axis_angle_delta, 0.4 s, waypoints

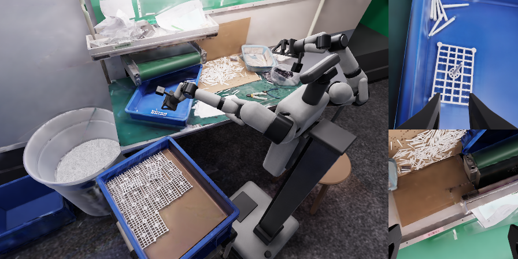R 278 -251 403, 79 0 -61, 29 88 37, 89. L 608 236 111, 61 35 -71, 62 -77 15, 24. Camera -212 714 983, 50 -43 -75, -65 -76 0

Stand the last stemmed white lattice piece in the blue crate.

right gripper: 8.9
left position: 1.1 -0.1 -0.5; rotation: 0.75 0.54 -0.38 2.2; gripper: 2.5
